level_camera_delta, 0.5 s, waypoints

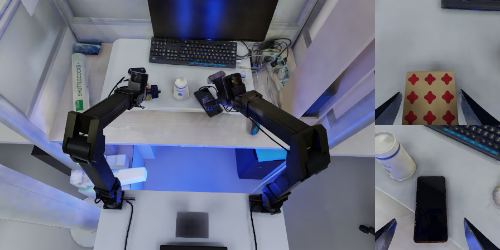R 125 781 536, -32 74 60, 88 0 48, 86. L -190 830 594, -7 73 68, 100 1 8, 77. Camera 930, 1 89 46, 100 -1 0

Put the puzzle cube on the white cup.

R500501501500499500501 L502514504500501499501
